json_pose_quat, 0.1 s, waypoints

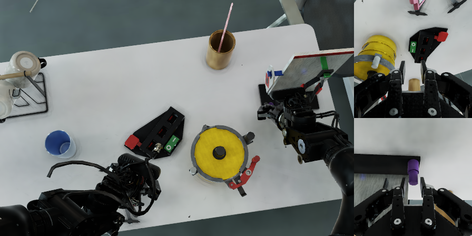R 503 -328 65, 53 0 -85, 0 100 -1, 31. L 326 80 235, 34 -26 -91, 61 80 0, 29. Camera 184 16 1219, 27 -4 -96, -14 -99 0
{"right": {"position": [0.503, -0.328, 0.065], "rotation": [0.278, -0.001, 0.961, -0.002], "gripper": 0.031}, "left": {"position": [0.326, 0.080, 0.235], "rotation": [0.206, 0.312, 0.925, -0.070], "gripper": 0.029}}

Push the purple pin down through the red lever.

{"right": {"position": [0.503, -0.327, 0.060], "rotation": [0.278, -0.002, 0.961, 0.000], "gripper": 0.032}, "left": {"position": [0.325, 0.080, 0.235], "rotation": [0.203, 0.313, 0.925, -0.067], "gripper": 0.030}}
